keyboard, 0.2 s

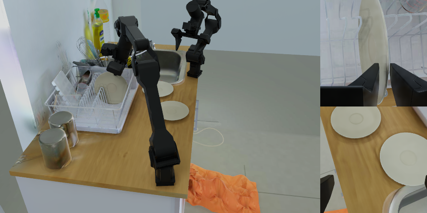R 121 601 1393, -34 73 -60, -87 0 49, 86. L -186 619 1201, -33 93 16, 18 -11 98, 10. Camera 794, 0 55 83, 100 0 0

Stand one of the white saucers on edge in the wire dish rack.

L> d3 r8 s3 z42
